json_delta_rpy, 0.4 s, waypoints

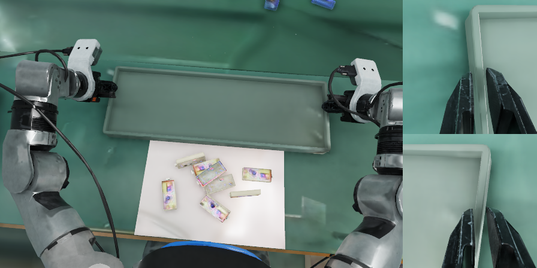R 387 -233 34, 37 31 -87, 13 -95 -28, 11. L 374 252 34, 39 -26 -88, -7 -96 25, 10. Camera 100 17 637, 30 3 -95, 11 -99 0

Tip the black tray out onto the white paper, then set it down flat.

{"right": {"position": {"x": -1.5, "y": -1.2, "z": -5.1}, "rotation": {"roll": -1.3, "pitch": 0.2, "yaw": 0.1}, "grip": 0.40}, "left": {"position": {"x": -1.6, "y": -1.3, "z": -2.7}, "rotation": {"roll": 0.3, "pitch": 0.2, "yaw": -0.7}, "grip": 0.40}}
